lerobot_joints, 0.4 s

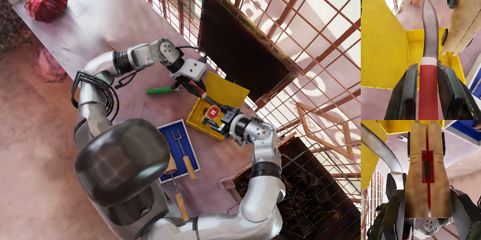R joints -123 -50 124 11 -91 15 -50, 282 23 167, -16 77 -62, -98 -20 0, 42. L joints -57 67 -28 -3 -43 39 -61, 309 99 136, 19 -78 -60, -97 -26 3, 18. Camera 89 -77 867, 16 20 -97, 78 -63 0
{"right_j1.pos": -122.9, "right_j2.pos": -49.5, "right_j3.pos": 123.9, "right_j4.pos": 11.3, "right_j5.pos": -91.5, "right_j6.pos": 15.3, "right_j7.pos": -50.3, "right_grip.pos": 51, "left_j1.pos": -56.9, "left_j2.pos": 67.4, "left_j3.pos": -28.2, "left_j4.pos": -3.4, "left_j5.pos": -42.7, "left_j6.pos": 38.6, "left_j7.pos": -60.7, "left_grip.pos": 23}

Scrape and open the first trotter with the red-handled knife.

{"right_j1.pos": -122.9, "right_j2.pos": -49.5, "right_j3.pos": 123.9, "right_j4.pos": 11.3, "right_j5.pos": -91.5, "right_j6.pos": 15.3, "right_j7.pos": -50.3, "right_grip.pos": 0, "left_j1.pos": -64.3, "left_j2.pos": 64.5, "left_j3.pos": -32.7, "left_j4.pos": -1.8, "left_j5.pos": -39.1, "left_j6.pos": 41.8, "left_j7.pos": -63.4, "left_grip.pos": 0}
